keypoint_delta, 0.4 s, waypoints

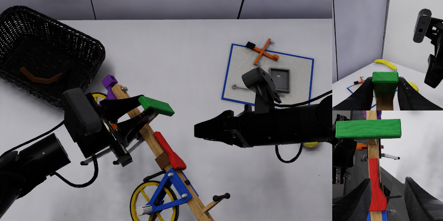R 68 655 249, -87 48 11, 49 85 20, 34. L -41 637 285, 85 2 53, 53 -9 -84, 26. Camera 931, 0 92 40, 100 0 0

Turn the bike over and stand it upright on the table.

R438514498499498473500506480 L500500500487502521514497478
